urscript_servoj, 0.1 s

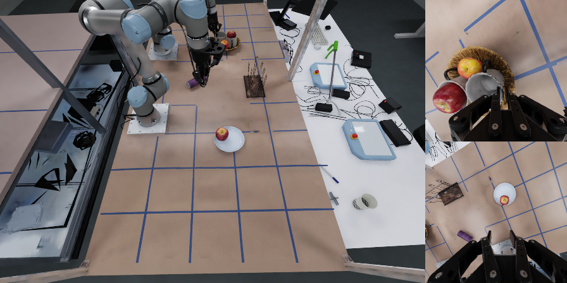R joints 54 -103 90 -76 -85 -14, 398 -471 424, 3 9 -100, -39 -92 -10, 48. L joints -57 -93 -129 -41 82 149, 464 470 88, 15 -7 -99, -88 44 -17, 16. Camera 444 -1136 993, -2 51 -86, 100 -1 -3
servoj([0.9351, -1.8055, 1.5694, -1.3296, -1.4831, -0.2369]) # right
rq_move(116) # right
servoj([-0.9971, -1.6303, -2.2557, -0.7197, 1.4356, 2.5948]) # left
rq_move(210) # left

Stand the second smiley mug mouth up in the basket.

servoj([0.9016, -1.7687, 1.5246, -1.3456, -1.5761, -0.3248]) # right
rq_move(117) # right
servoj([-0.9962, -1.6324, -2.2606, -0.7126, 1.4355, 2.5956]) # left
rq_move(178) # left
